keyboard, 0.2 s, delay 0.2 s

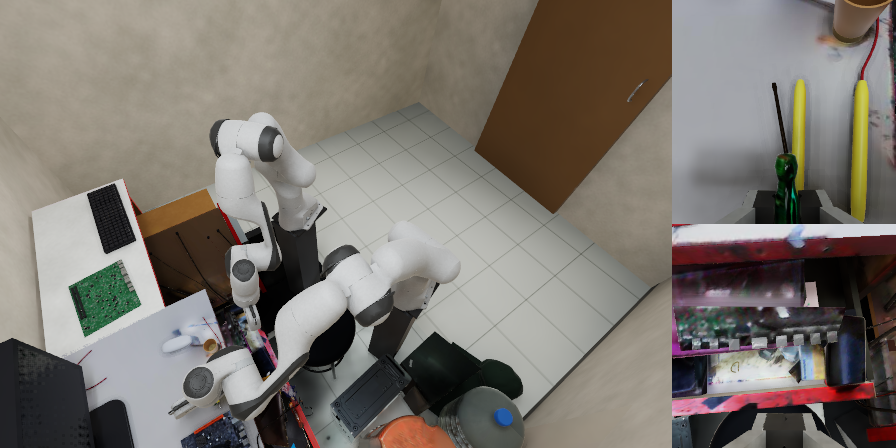R -323 1199 477, -15 99 -7, -44 -1 90, 0. L -383 1146 190, -21 98 7, 81 13 57, 12. Camera 1429, 0 81 59, 100 0 0

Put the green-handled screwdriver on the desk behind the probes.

L> a6 f22 s3 e1 x12
